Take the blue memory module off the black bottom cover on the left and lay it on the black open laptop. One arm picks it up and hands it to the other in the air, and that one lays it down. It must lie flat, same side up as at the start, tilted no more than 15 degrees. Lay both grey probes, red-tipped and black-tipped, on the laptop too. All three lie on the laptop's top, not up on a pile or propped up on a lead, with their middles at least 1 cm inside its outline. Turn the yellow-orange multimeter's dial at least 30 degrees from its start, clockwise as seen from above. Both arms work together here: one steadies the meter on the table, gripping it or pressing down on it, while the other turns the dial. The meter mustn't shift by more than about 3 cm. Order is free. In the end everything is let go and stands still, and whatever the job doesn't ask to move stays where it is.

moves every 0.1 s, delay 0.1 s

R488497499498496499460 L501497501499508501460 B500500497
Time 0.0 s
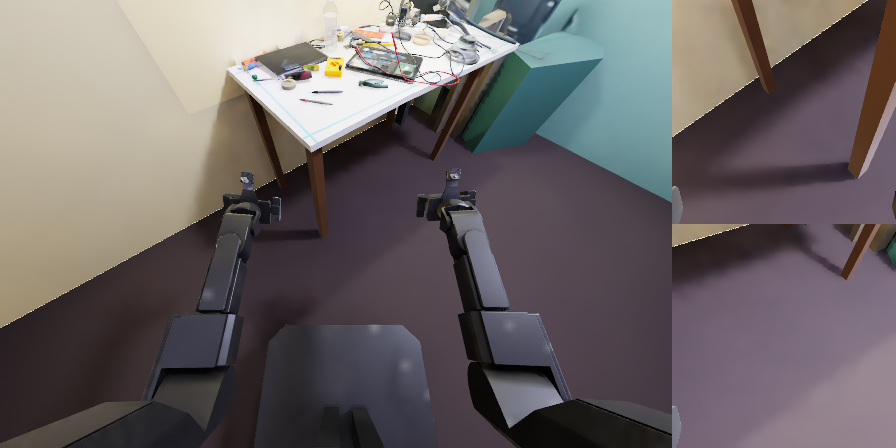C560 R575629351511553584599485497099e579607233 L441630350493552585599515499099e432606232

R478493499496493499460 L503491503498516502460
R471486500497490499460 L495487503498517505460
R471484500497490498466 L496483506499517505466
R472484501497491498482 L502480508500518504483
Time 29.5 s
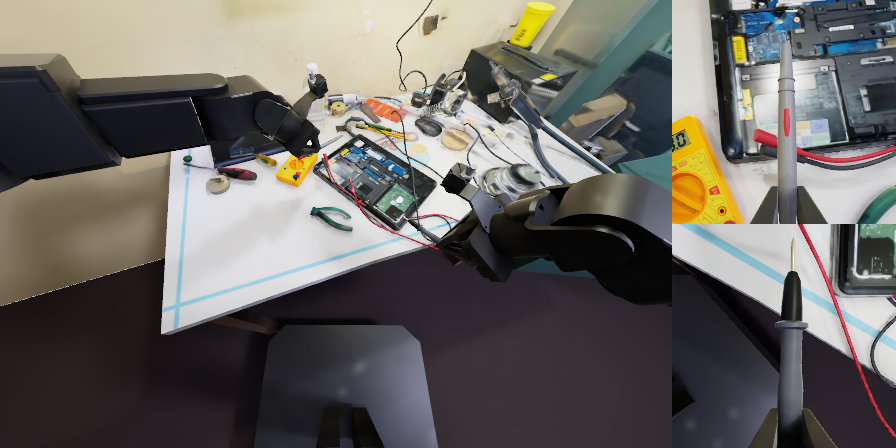C560 R542580288468590529569501572010e632539268 L488584351545581537563500422009e401523297

B519494497
B519495499
B519496499
B520496500
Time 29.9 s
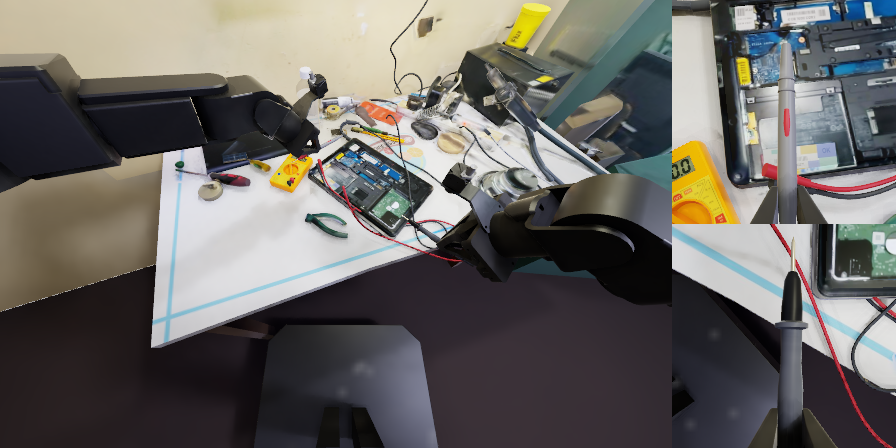C559 R546583289468590529568501573010e637542270 L492587352545581537563500423009e405526297

B520497500
B520497500
B520497500
B520497500
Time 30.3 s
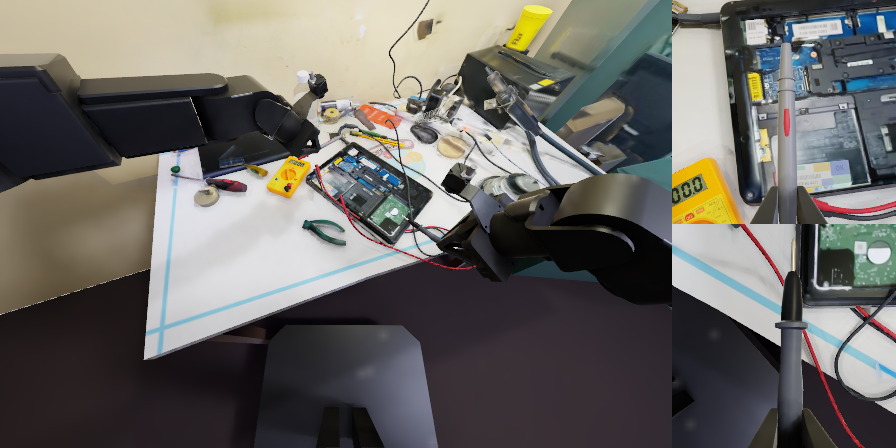C560 R542580287468590529569501573010e633539267 L488584350545581537563500422009e401523296

B520498500
B520498500
B520498500
B520498500
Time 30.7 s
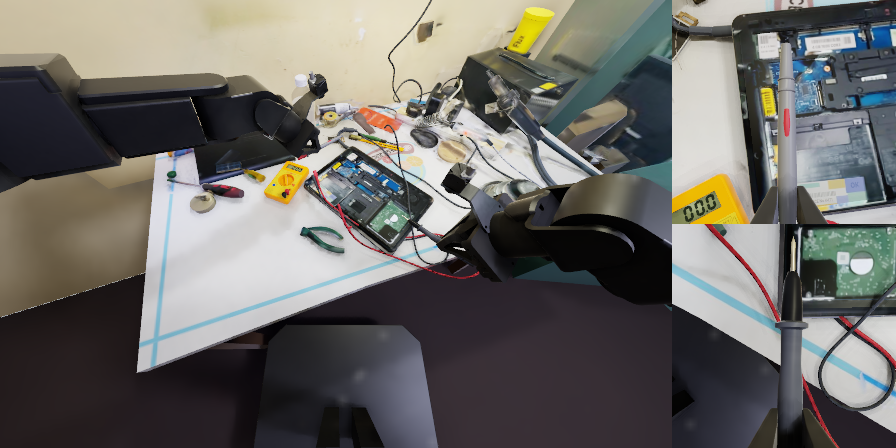C559 R542580288468590529568501573010e633539269 L487583350545581537563500423009e401523296

B520497500
B520497500
B520497500
B520498500
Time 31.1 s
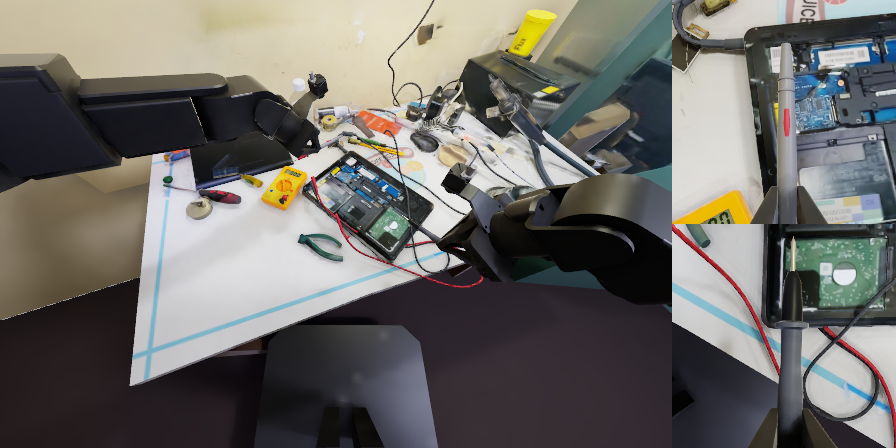C560 R544581288468590529568501573010e635540269 L490585351545581537563500422009e403524297

B520498500
B519498500
B519498500
B519497500
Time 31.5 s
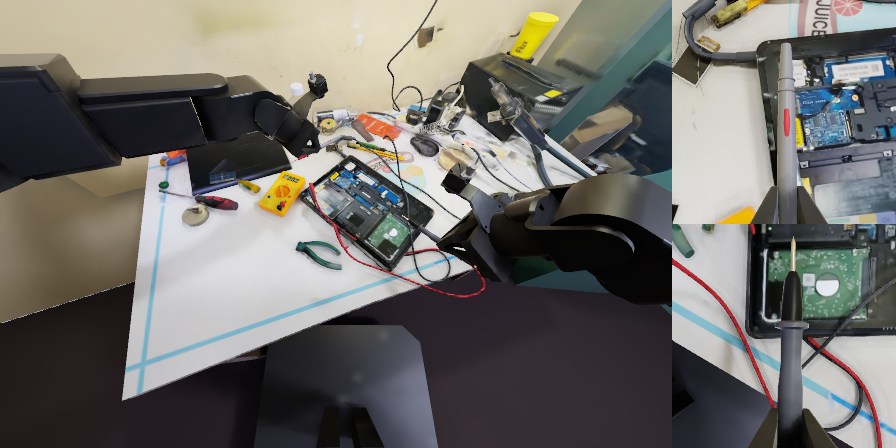C560 R543583289468590528567501574010e635542270 L488586351545581538564500423009e402526295

B520497500
B515498500
B510499500
B506500500
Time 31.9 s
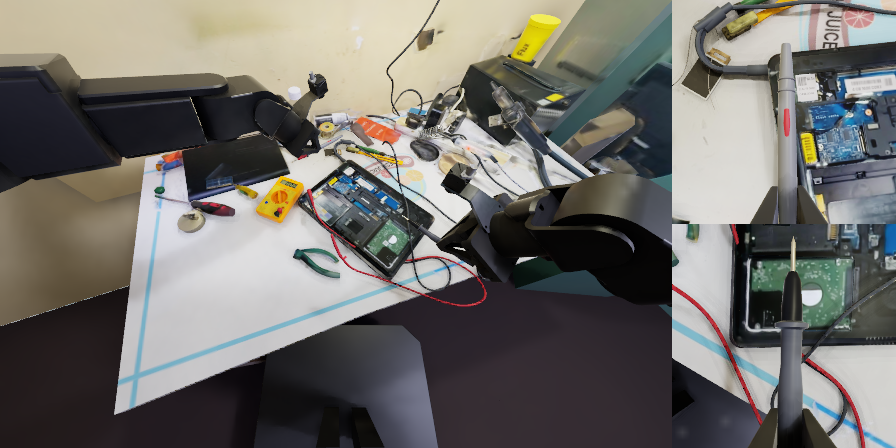C559 R540580288468590529570501572010e630539266 L487584351546581536562500421009e399523298

hold
hold
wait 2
L509512499
L518524499500499500493
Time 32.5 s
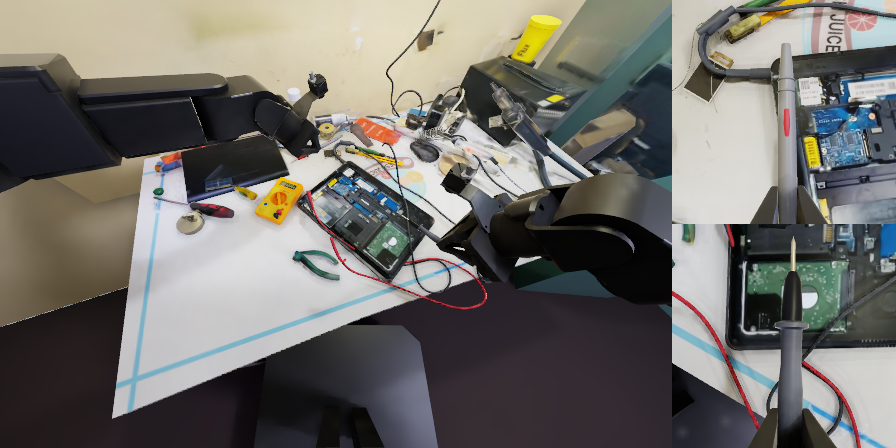C560 R541581288468590529569501572010e631540268 L488585351546581537563500422009e401526299

L521530496
L517535496498499501493
L511534500499497502493
L511533499
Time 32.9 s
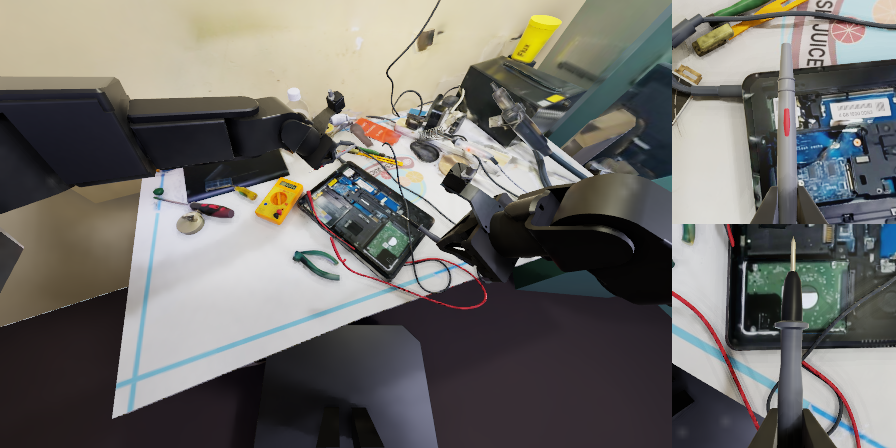C560 R541581288468590529569501572010e631540267 L497595350546580538564500423009e407531302

L507523498e509518502
L500520501e504516499
L497520503
L498519503
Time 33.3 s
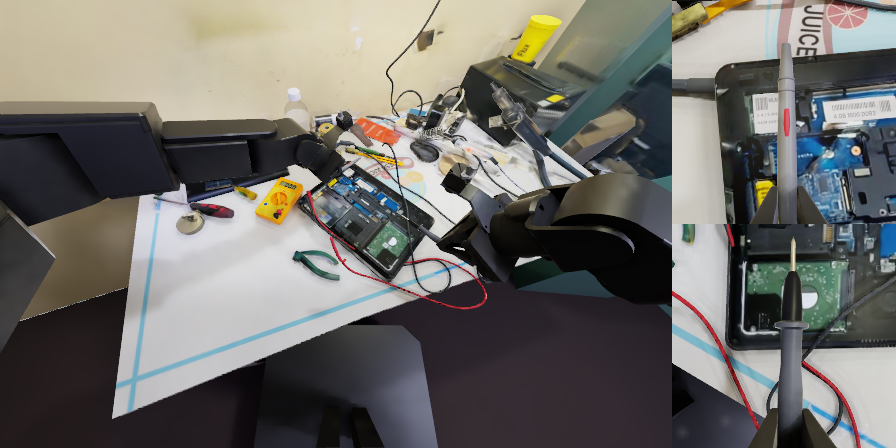C560 R541581288468590529569501572010e631540268 L499602349545581537564500423009e411537303

L499517501
L498515501
L497514501
L497514501
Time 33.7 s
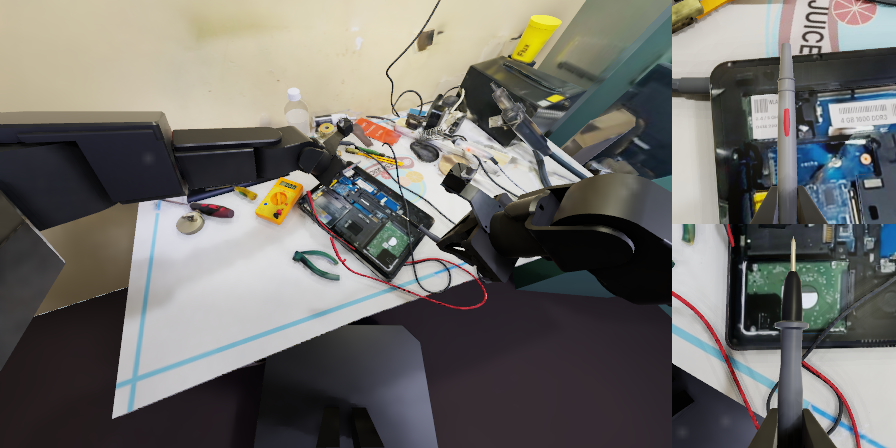C560 R541581288468590529569501572010e631540268 L500606350546580538564500423009e412539303

L498515500
L498515500
L497513499
L496510500
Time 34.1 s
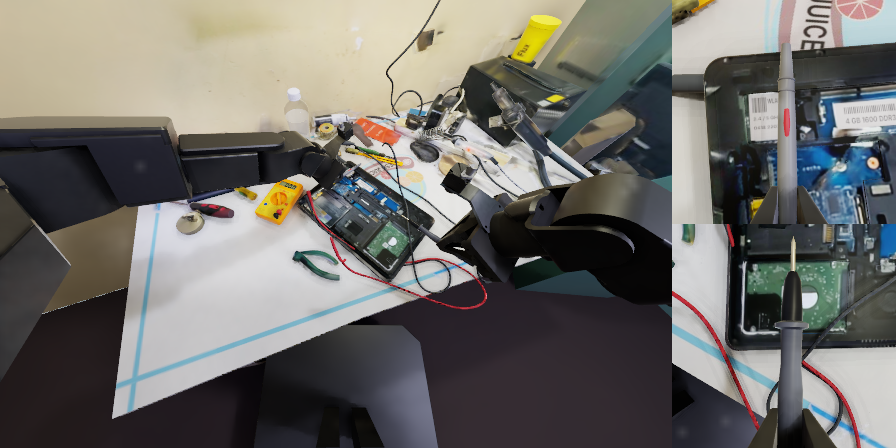C560 R541581288468590529569501572010e631540268 L500608350546581538564500423009e413541303

L496507500
L496507500
L497507500
L497507500
L497505500
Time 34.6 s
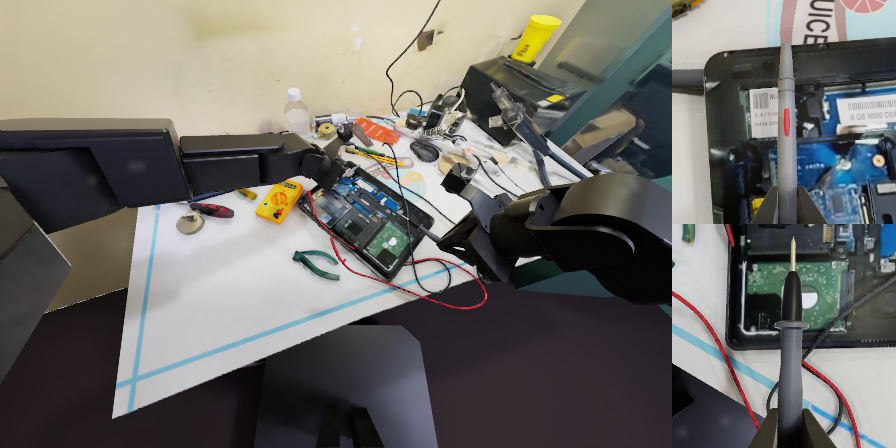C560 R541581288468590529569501572010e631540268 L500609350545581538564500423009e413541303

L499503500
hold
hold
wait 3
R491502508 L500499500500500500539
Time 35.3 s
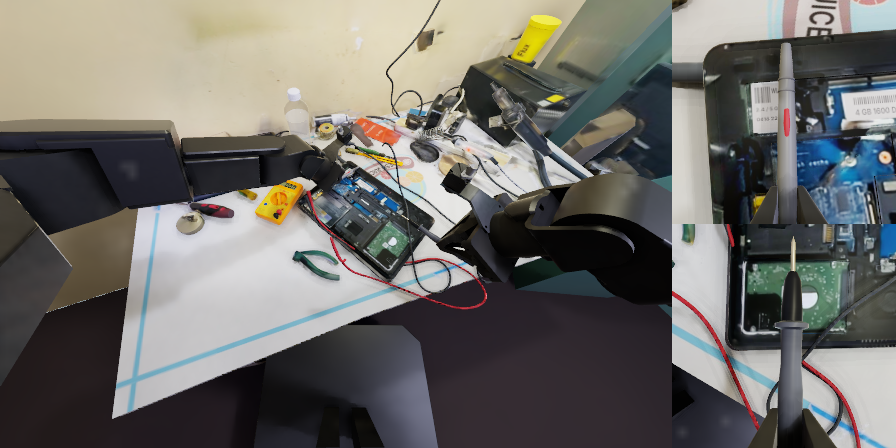C560 R541581288468590529569501572010e631541268 L499610350545581538564500423009e413541303

R483505515 L500499500500500500539
R475506522 L500493500500500500530
R477507523501501500490 L500487500500500500509
R482506521 L500473501
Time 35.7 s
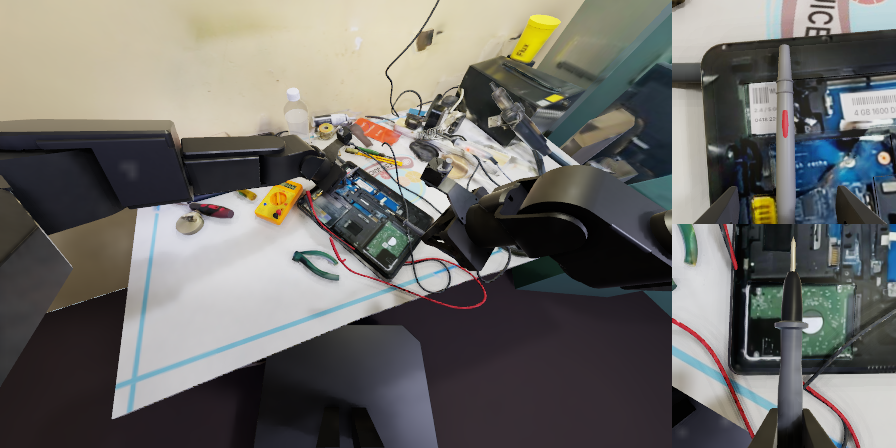C559 R533582293468590530570501571010e624543274 L499609349544582537564500423046e412539303

R484505517e483498522 L501460500
R486504516e484494520 L501449503502501498500
R491502511 L498463503502500498500
R488504510 L486474501503503498500e480492490
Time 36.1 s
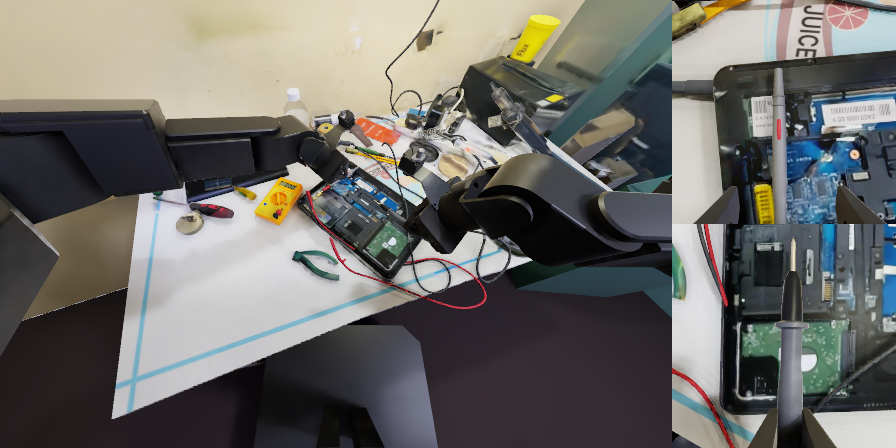C559 R528584298469590531570500571010e618544281 L499596350544582537563501423046e409534302

R487505512 L473480497502505498500e470492483
R484505514 L464480501502503497500
R485505515e483495518 L463488500502504498500
R485505514e483493518 L465491500502505498500
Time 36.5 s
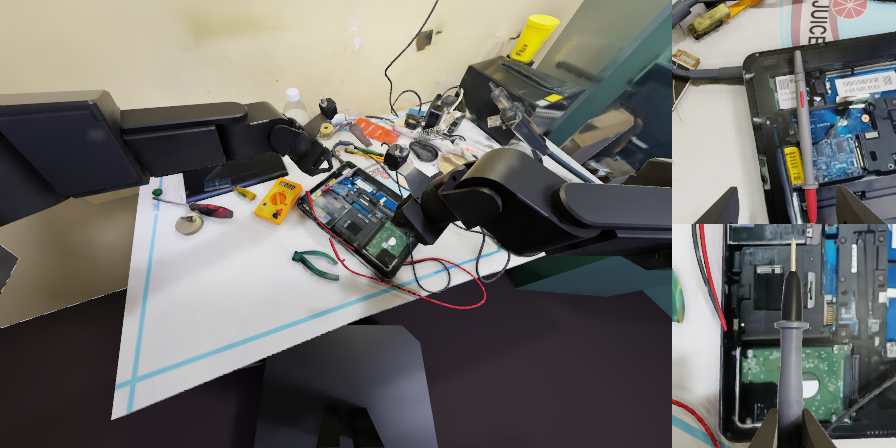C559 R523586302468590529570502571010e613544286 L488593348549580533556500417046e399531297

R486503516 L461493502503505499500
R489503510 L469494507
R490506510 L467495509502500500500e482497484
R488507512500501499490 L466494504503504498500e480497481
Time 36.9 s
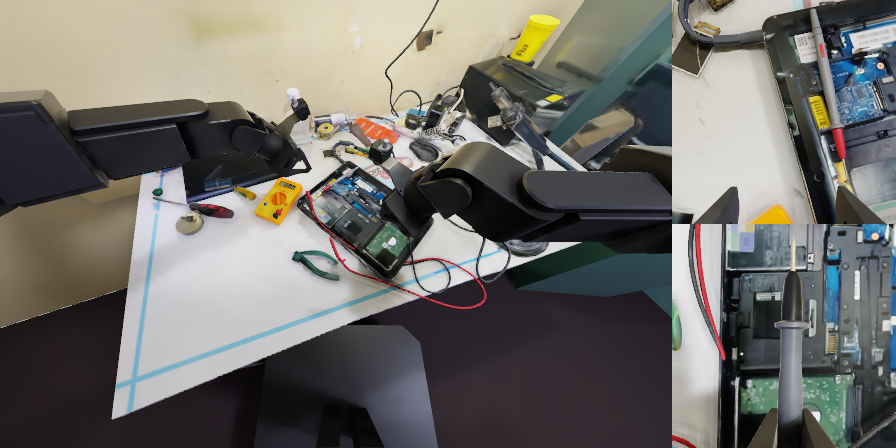C559 R519587306469590530570500571010e609544290 L478592347552579531550501414046e391528291

R485508513 L458495506503502498500
R489505509 L463502505
R492507509e491497507 L467501505501501500500
R491511510e491499507 L466500502502505499500
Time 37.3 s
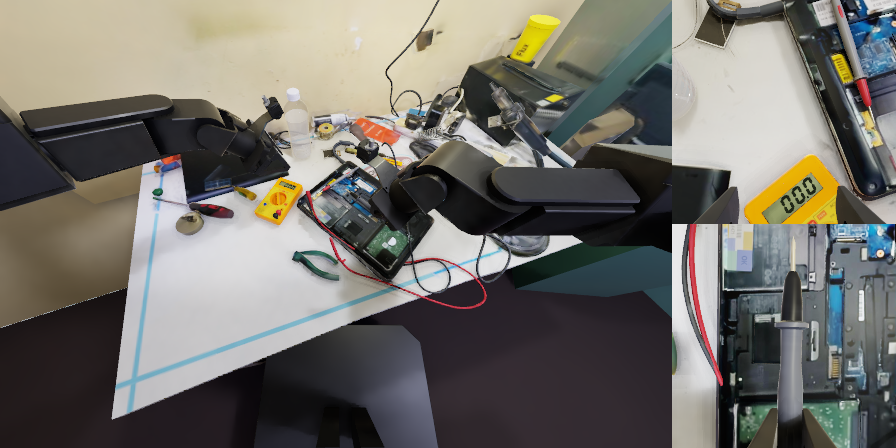C559 R515590310469590531571500571010e604545293 L466591347558577528542502409046e385526284

R489513511 L457500506502503499500
R492509508 L462499507
R494513505 L465499507502499501500
R493516504 L465498502502504499500
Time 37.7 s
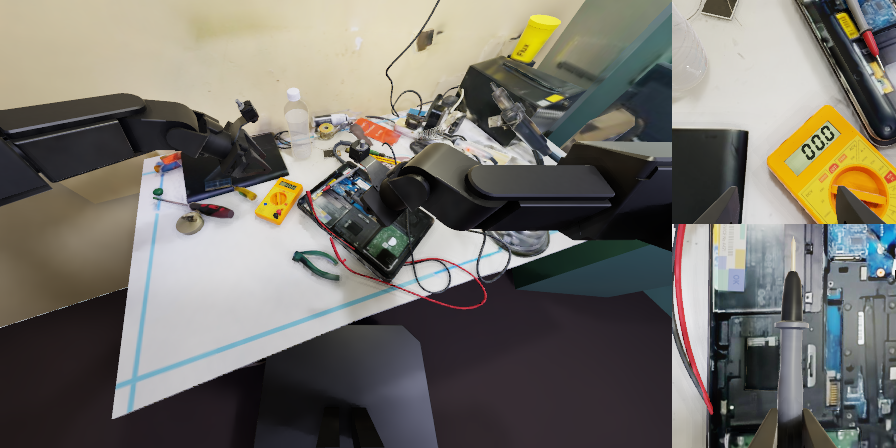C560 R514593314469590531570499571010e603546296 L455593348560576527538502408046e382526280

R493521503 L456498504502503499500e490500486
R494518500 L462498508e491501488
R496517501 L467496508503499499500
R495518503 L467500501502506498500
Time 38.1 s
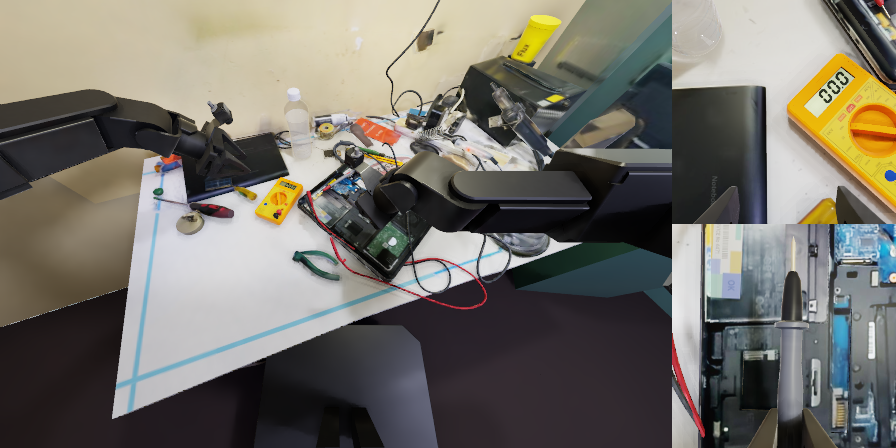C560 R512599316469590531570499571010e601549296 L442594347563574523529505405046e380526277

R494523502 L458500505502504498500
R495518500 L465498508
R495517500 L468499507501497500500
R495518502 L466503503
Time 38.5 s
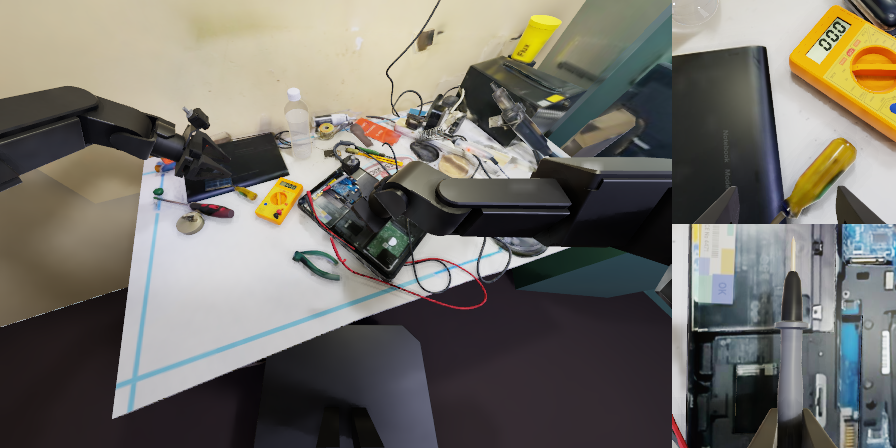C560 R511604317469590531571500571010e600551296 L432595347565573520524505403046e379526276

R495522501 L461506505
R496517500 L471503504501497500500
R497510500 L476504502
R497505499 L478504501
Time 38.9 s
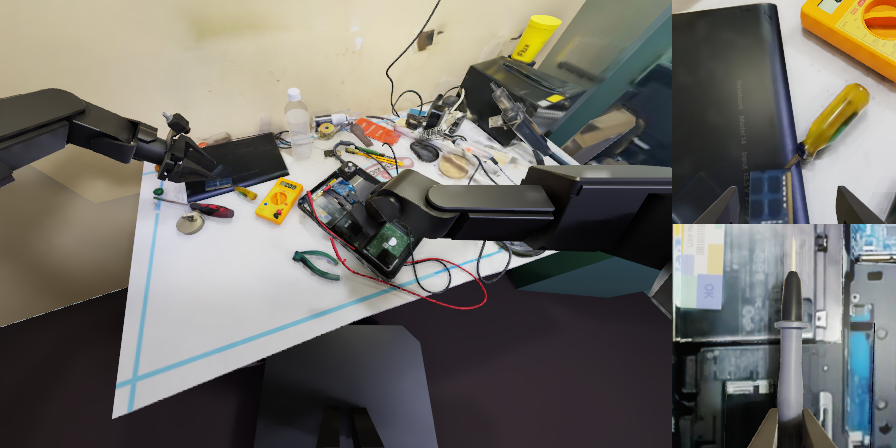C560 R510609318470590531571500571010e599554295 L420598348565573520523506403046e379526276

R497504498 L479505501
R497504498 L483503502
R497504498 L486502502
R497503498 L489502502
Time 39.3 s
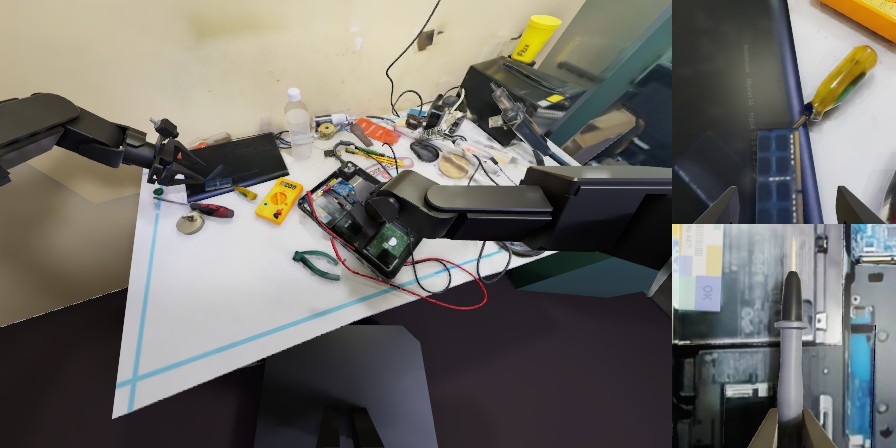C560 R510610318470590531571500571010e598554295 L413600347565573521524506403046e379527276

R498501499 L491502501
L492502501
Re501504497 L493502501
Re501505497 L494502501
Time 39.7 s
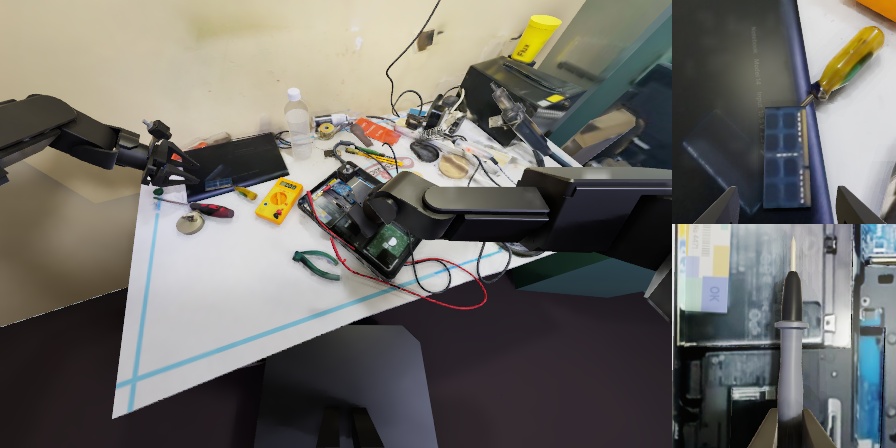C560 R509610318470590531570499571010e598555295 L409601348565573522525506403046e379527276

L496502501
R500497502 L498501500
R500497503
R500498502
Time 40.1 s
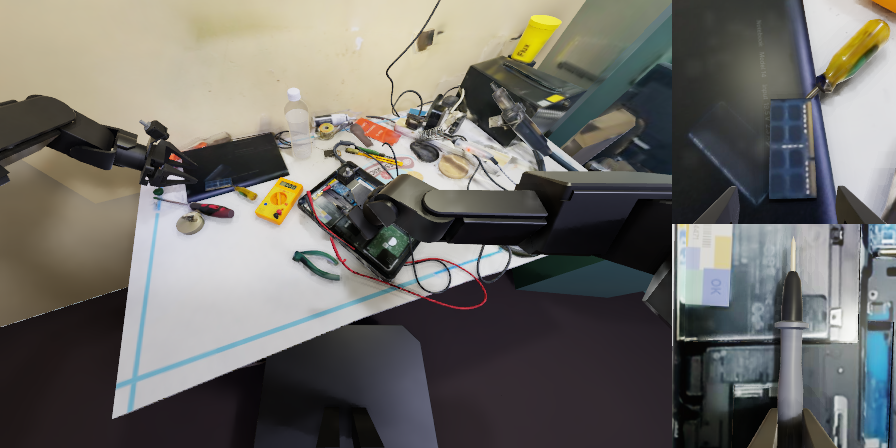C560 R509611317469590530570500571010e598556295 L408601348565573522526507404046e380527277

hold
hold
hold
R500500501501500500540 L502503500
R500500501500500500540 L504506501
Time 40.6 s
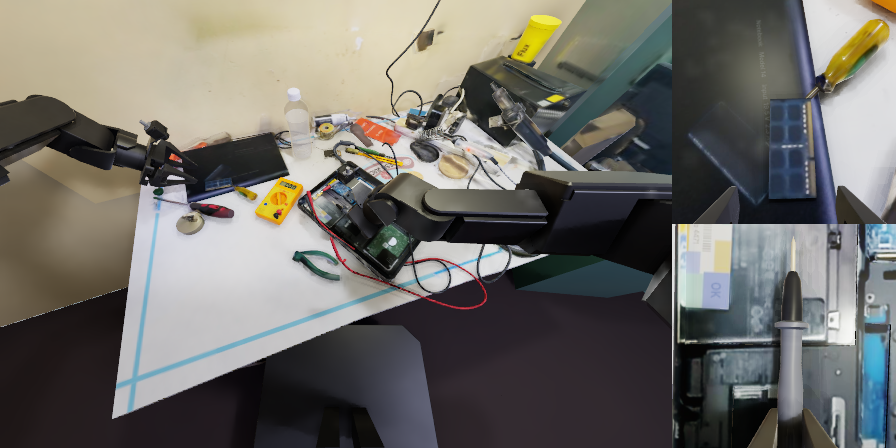C560 R509611317469590531570500571018e598556295 L408602348565573522526507404046e380527277

R500495500500500500532 L507508502
R500489500500501500511 L508507503
R499476498 L506506503
R496461499 L504506502500499499500
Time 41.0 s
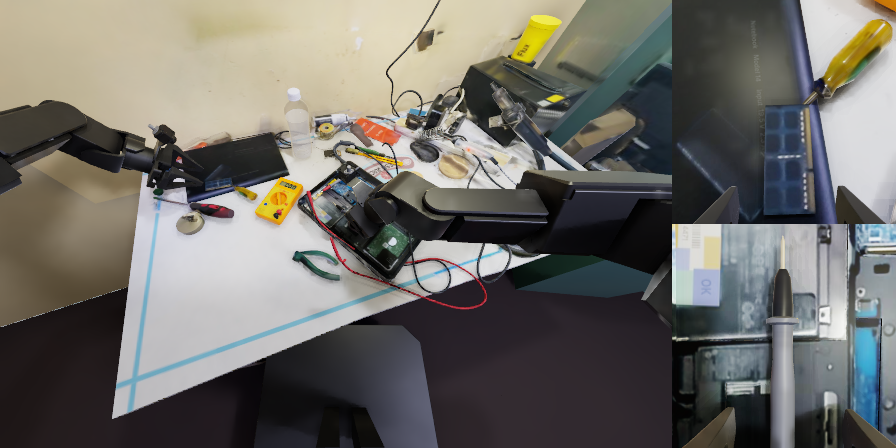C560 R510610317472591530572500570049e598555295 L411604348565573522525506403046e381528278

R494456500502498502500 L503505502
R489459497502495503500 L504506502
R482463492502492504500 L504507503
R485473494502494504500 L504505502
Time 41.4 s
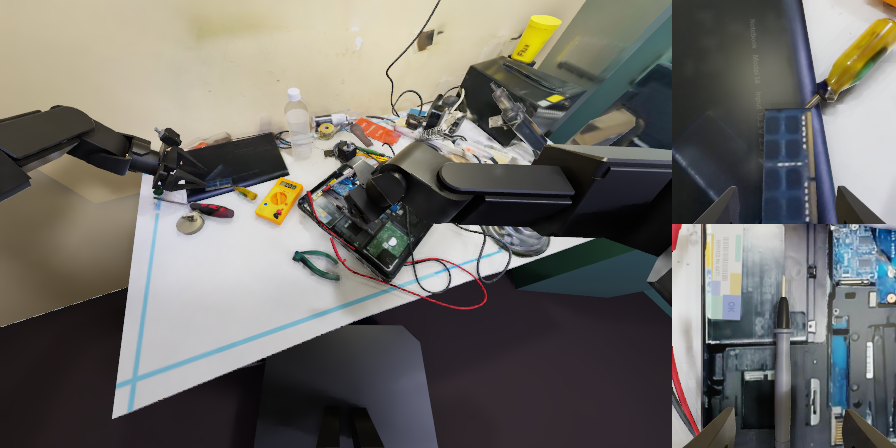C560 R508594318469590530569500572049e598549298 L412607349565573522526506404046e382530279

R485481494503490506500 L502506501
R485486493503486507500 L502507502500499500500
R485485495503486507500 L502510501
R485485497504486507500 L503510501
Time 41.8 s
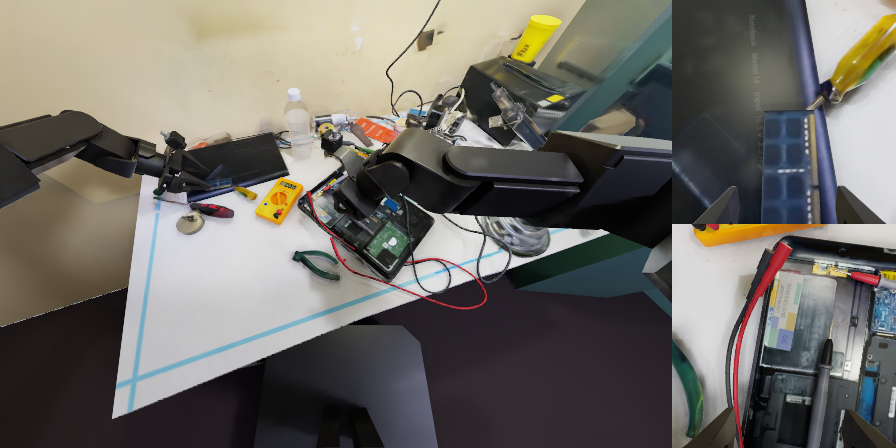C560 R500588315457586527556502583049e597547299 L413609349565573522526506404046e382531280

R484486499504487507500 L501509501
R484487501504488507500 L499509501
R492492503503494504500 L498507500
R493493503502494503500 L499507500
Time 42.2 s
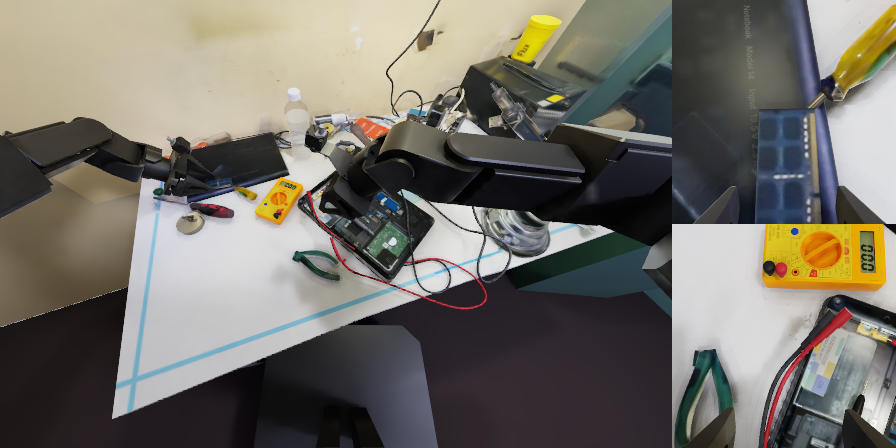C560 R493583313443579521538503592049e597546299 L414613349565572522526505404046e384533281

R488491500502491505500 L499506501
R488490502503493504500e496501502 L499508501
R492493502502496502500e496502501 L499507500
R491495500501496503500 L499507499
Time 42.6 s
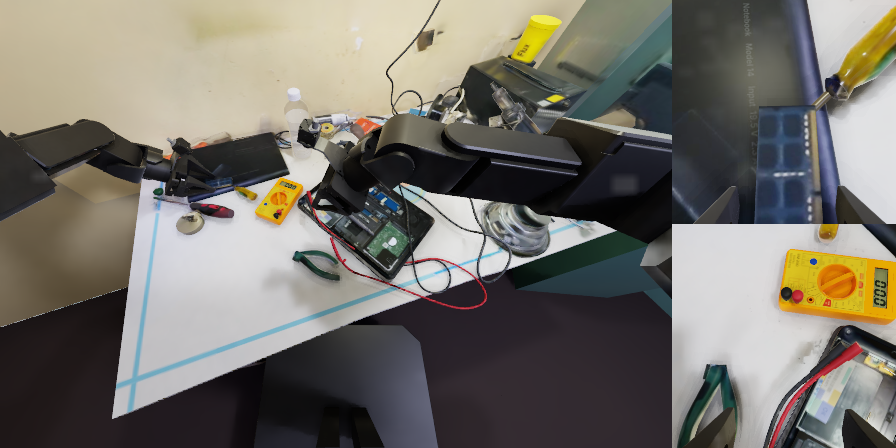C560 R488580313436575517528502596049e597546300 L414613350566571523527506404046e384533281

R493497500501496503500 L499507498
R493497500501496502500 L499507498
R493496499501496502500 L499507498
R492496499501496503500 L499507498
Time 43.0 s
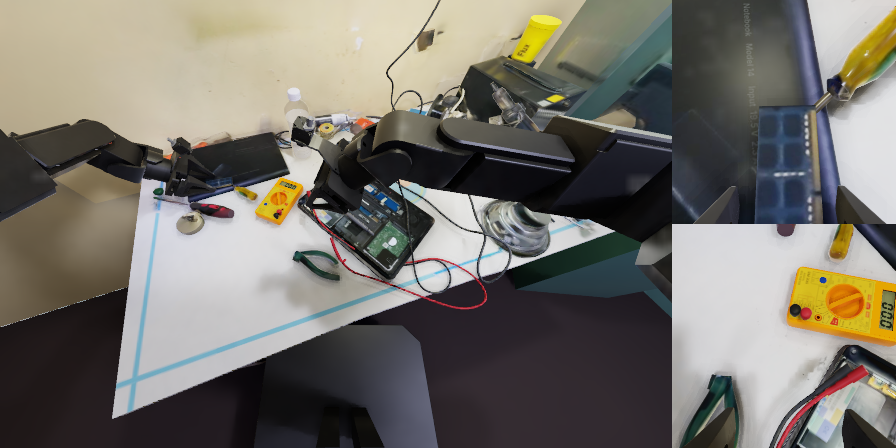C560 R486579312433573514521501598049e596546300 L414613350566571523527506404046e384533281

R493495499501496503500 L499507498
R495496500501497501500 L499507498
R497497501 L499507498
R498497501 L499507498
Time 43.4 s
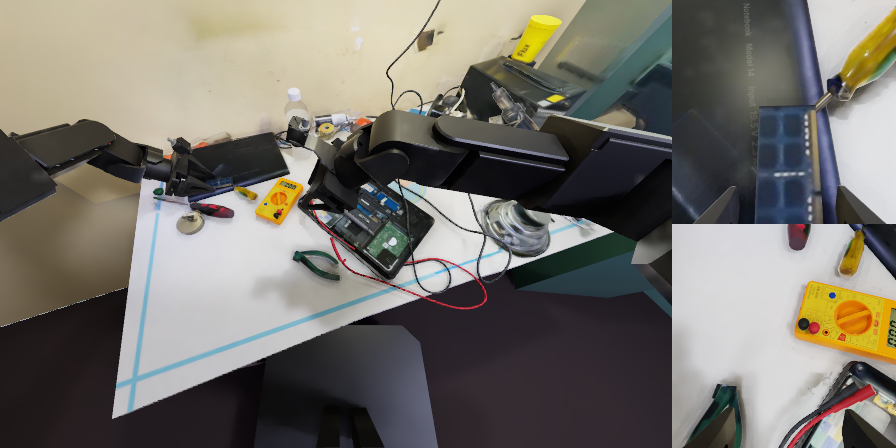C560 R484578312431572512517500598049e595546301 L414613350566571523527506404046e384533281

R499498501 L499507498
R499498500 L499507498
R499498500 L499507497
L499507497
L499507498
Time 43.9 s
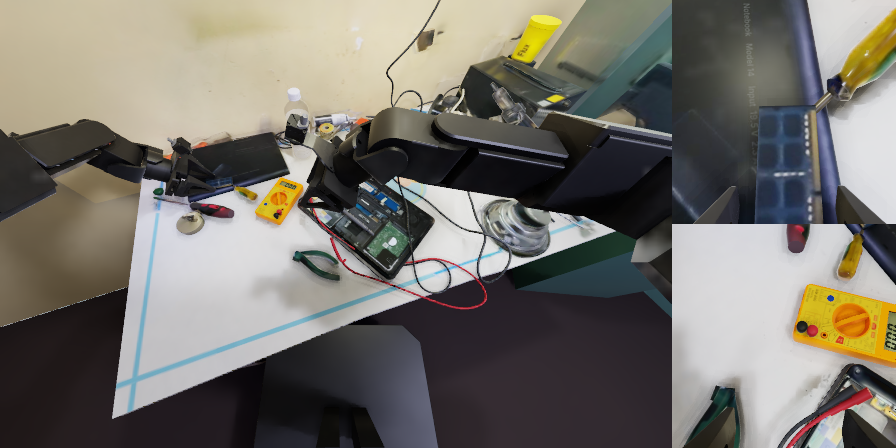C560 R484578312431571512517500599049e595545301 L414613350566571523527506404046e384533281

L499507498
L499507497
L499505498498500501477
L500504499498500501477
L499503499499500501488
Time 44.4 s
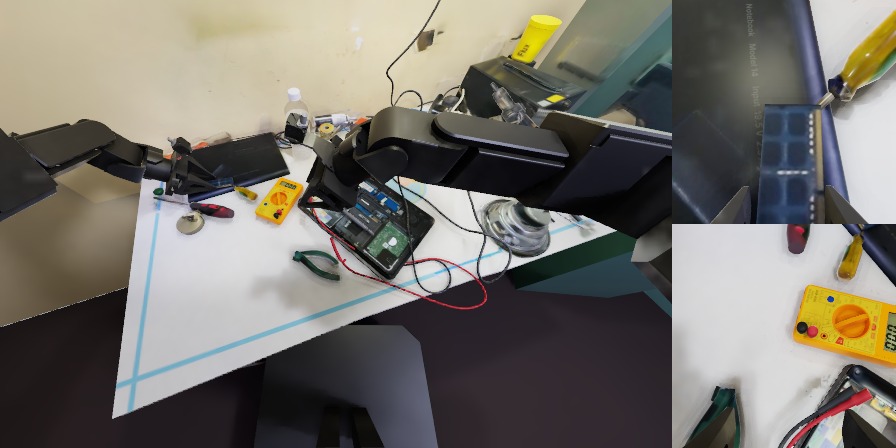C560 R484578312431571512517500599049e595545301 L414613350566571523527506404030e384533281

L500502500500500501493
L500499500500500501493
L500495500501500500493
L499492500
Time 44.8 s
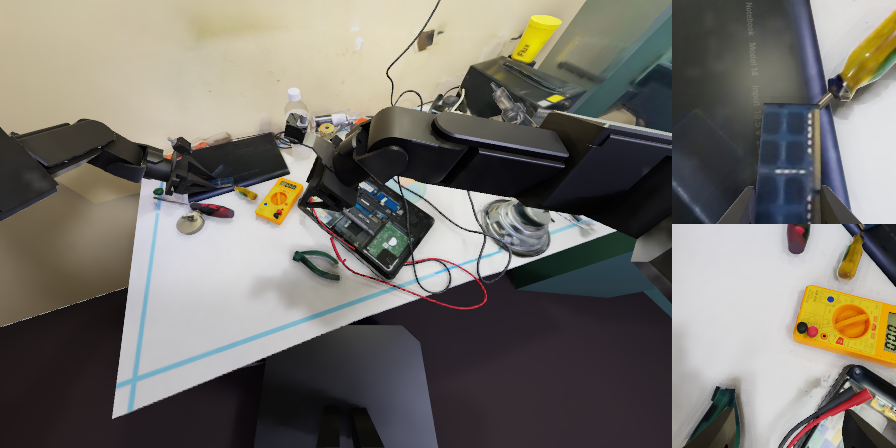C560 R484578312431571512517500599049e595545301 L414613350566571523527505404030e384533281

L502489500
L502475499501502499490
L504463498
L505454503503503499490
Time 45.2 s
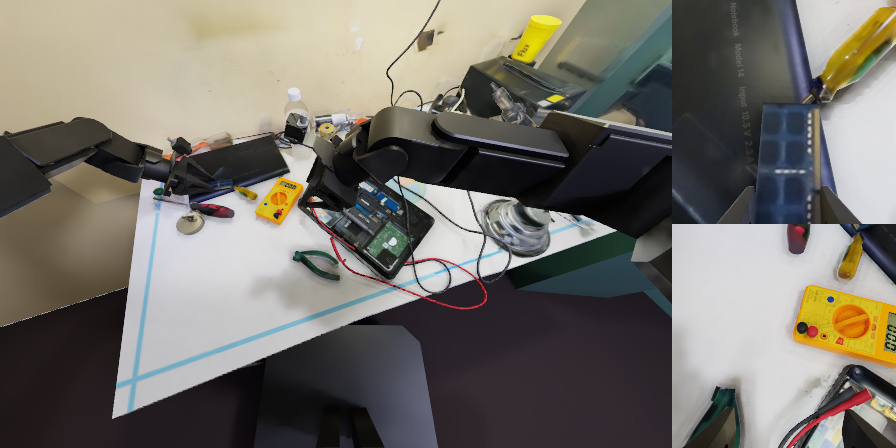C560 R484578312431571512517500599049e595545301 L414608348566573520526503404030e382531279

L515463494503507499490
L525474486502509499490
L528479481501511498490
L529480482501510498490
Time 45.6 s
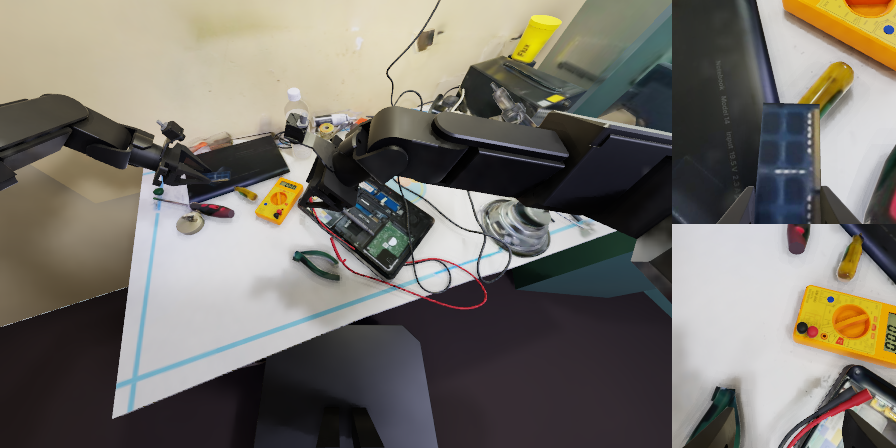C560 R484578312431571512517500599049e595545301 L421600342568572513516502401030e379526276

L530480482501509499490
L530483479501510499490
R492501501 L530483478501510499490
R484502503 L530484477500509499490
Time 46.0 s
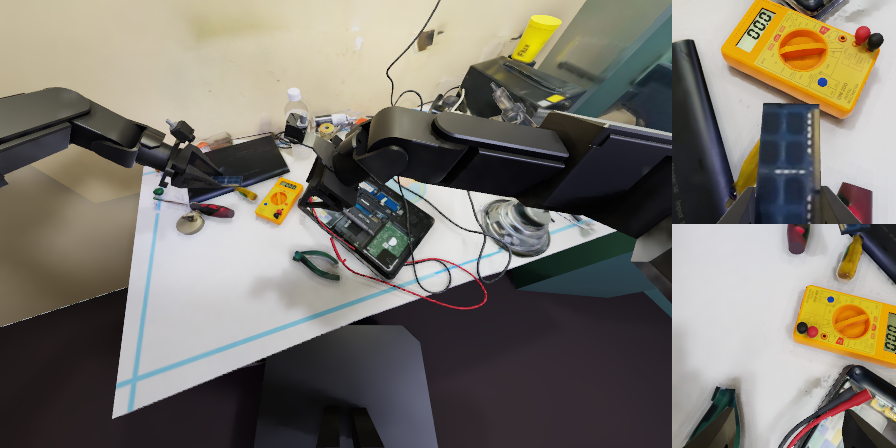C560 R483577312431571512517500599049e594545301 L431595336570572505506501400030e378525274

R480503504 L529484477500509499490
R482504505 L528483477501510499490
R483506506 L528482477501510499490
R483505506 L528481478500509499490
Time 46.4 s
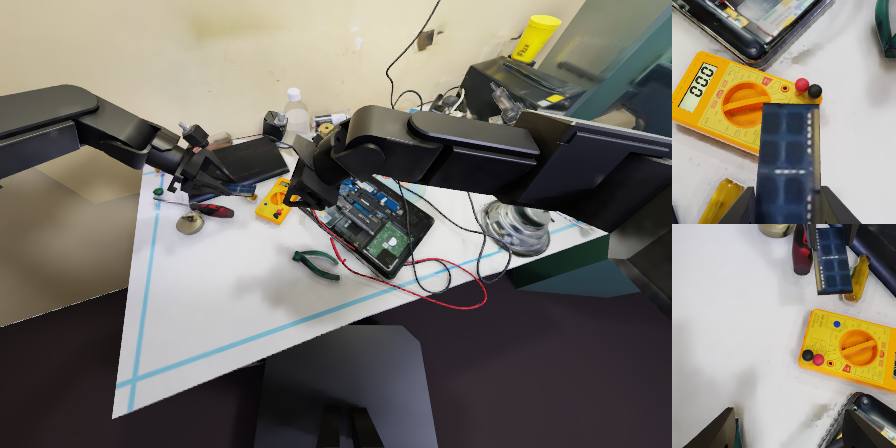C560 R474577312430570511516501599049e586547305 L444590326570571494493499400030e377523273

R483506506 L525479480501507499490
R486506506 L521478483501505499490
R488506505 L517480485501504500490
R491505505e490507501 L513484488502503500490
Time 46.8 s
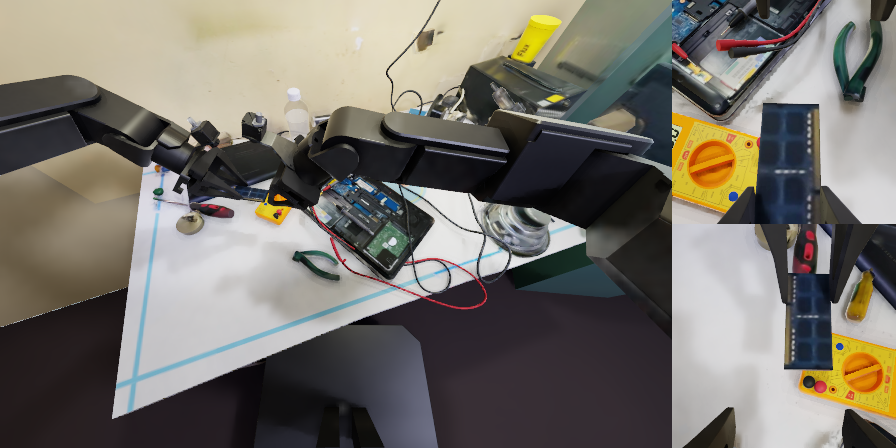C560 R468578313430571511516501599049e580547307 L452584319570571489486498401030e377520273

R494505505e493507500 L510486490501503499490
R493507504 L505490494
R492508503 L501494499
R493509502 L500495499
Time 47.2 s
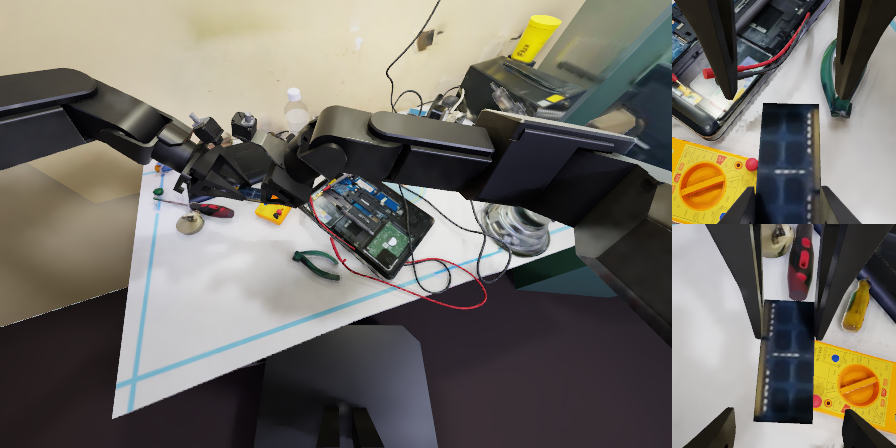C560 R465579315431571512516499599049e577548307 L455582317570570488484498401030e377519273

R494510501 L500495499
R495511502 L500495499
R494510501 L500495499
R494511500 L500496500
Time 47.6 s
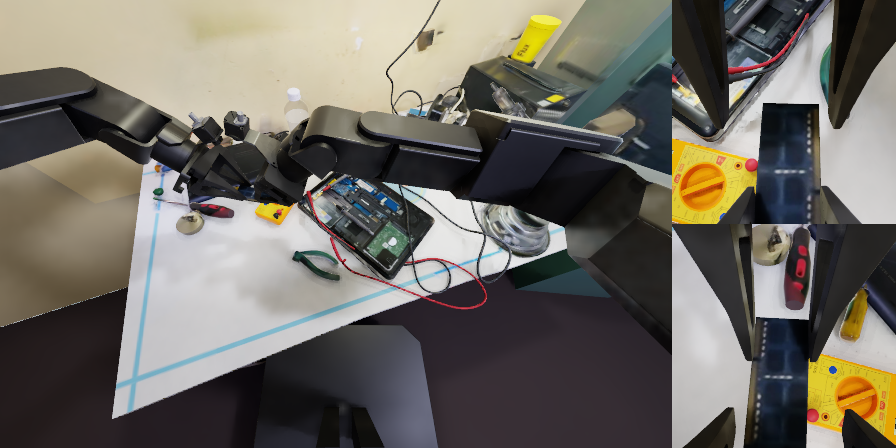C560 R462579316430571513517499599049e574548308 L455581317570570488484499401030e377519273

R497510499 L500498500
R500510498
R501509499
R501509499
